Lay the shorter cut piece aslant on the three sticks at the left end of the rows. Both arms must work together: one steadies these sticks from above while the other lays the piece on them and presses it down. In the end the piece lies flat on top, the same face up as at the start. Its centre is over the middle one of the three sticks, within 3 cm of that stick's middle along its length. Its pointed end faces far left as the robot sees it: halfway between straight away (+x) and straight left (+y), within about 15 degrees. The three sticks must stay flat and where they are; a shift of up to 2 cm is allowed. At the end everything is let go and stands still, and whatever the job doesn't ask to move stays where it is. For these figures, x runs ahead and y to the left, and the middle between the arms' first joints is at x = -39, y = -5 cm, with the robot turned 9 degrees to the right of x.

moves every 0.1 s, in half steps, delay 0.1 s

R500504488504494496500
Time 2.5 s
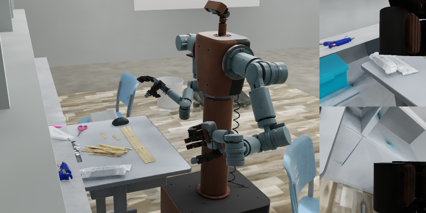C520 R483673799426561473534501406145e557670820 L535671596411533470468500595147e606658589

R498506476506490490500
R496510452514478480492
R494514430522468472492e524496508
R492514416526460466491e520496512
R490516408528456460493
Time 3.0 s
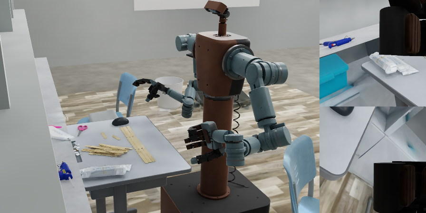C520 R482677785450582472557507418131e558669822 L535671596411533470468500595147e606658589

R484510404528452460492
R480506404528452458493
R476502404526454460491
R470498400526454460493
R464496396526454460491
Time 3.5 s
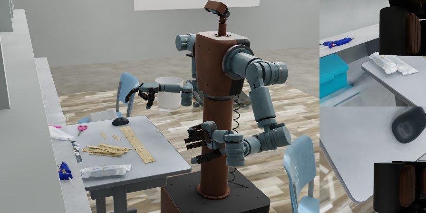C520 R477681759500600491589496454111e550669818 L535671596411533470468500595147e606658589

R460494394526454460493
R456494390524456458492
R452490386524456460493
R452500384520462466494
R450514384516470472500
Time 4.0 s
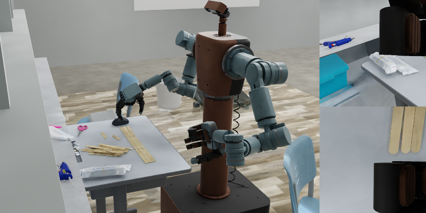C520 R465683730534590526594467489092e530663795 L535671596411533470468500595147e606658589

R458530402512480484500
R466538418506490492500
R480530446502496496500e470464472
R488518468e478478488
R492508486
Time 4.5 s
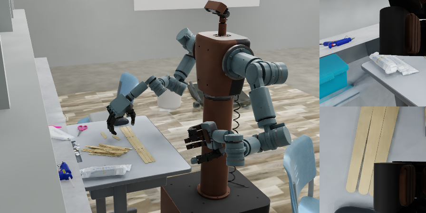C520 R458693712539585535591459496089e517652782 L535671596411533470468500595147e606658589

R498500496
R502496496
R502496496
R500496496
R502498496
R502498498
hold
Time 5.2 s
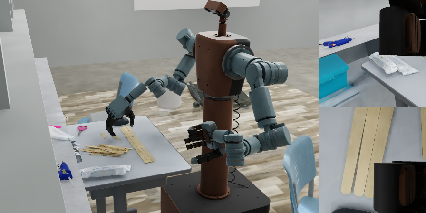C520 R457693712539585535591459496089e516651781 L535671596411533470468500595147e606658589

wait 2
R502500500
R504502500
R504502500
R504502500
R504502500
R504502500e488496508
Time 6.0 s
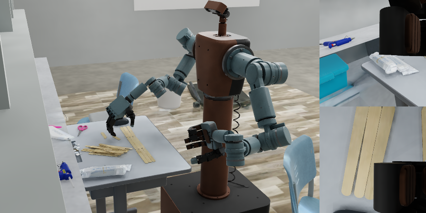C520 R458693711539585535591459497089e516651782 L535671596411533470468500595147e606658589

Re486496510
R500500504
R504502502
R506502500
R504502500
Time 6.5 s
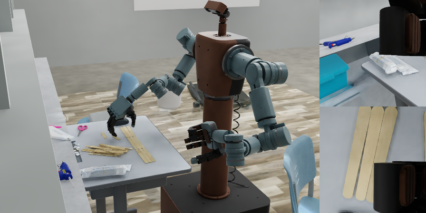C520 R460693711539585535591459497089e515651783 L535671596411533470468500595147e606658589

R504502500
R504502500
R504502500e490496508
R504502500e488496508
R502502502
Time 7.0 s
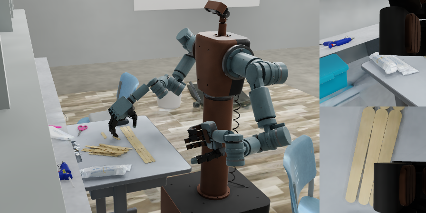C520 R461694711539585535591459497089e515651783 L535671596411533470468500595147e606658589

R504502502
R504502502
R504502500
R504502500
hold
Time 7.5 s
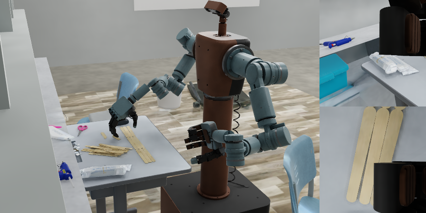C520 R462694711539585535591459497089e515651784 L535671596411533470468500595147e606658589

R502502500
R500504500
R500504500e490496506
R500504500e490496506
R498504504
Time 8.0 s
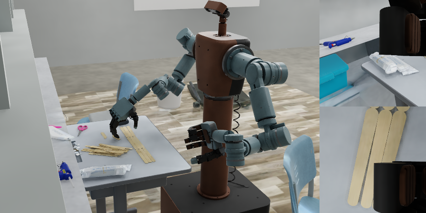C520 R462695711539585535591459497089e514651784 L535671596411533470468500595147e606658589

hold
R500504500
R500504500
R500504502
R500506500
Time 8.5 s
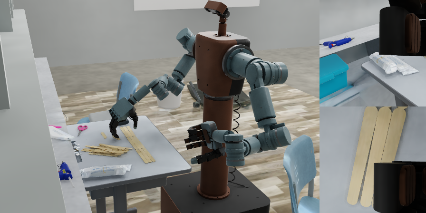C520 R462696711539585535591459496089e514651785 L535671596411533470468500595147e606658589

R500506500
R500504500
R500504500
R500506502
R500506500
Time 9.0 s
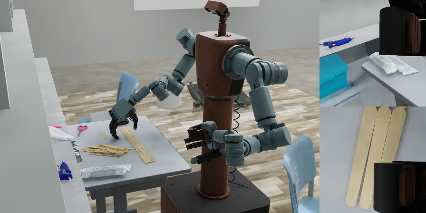C520 R462697711539585535591460496089e514651785 L535671596411533470468500595147e606658589

R502504500
R500500500
hold
hold
hold
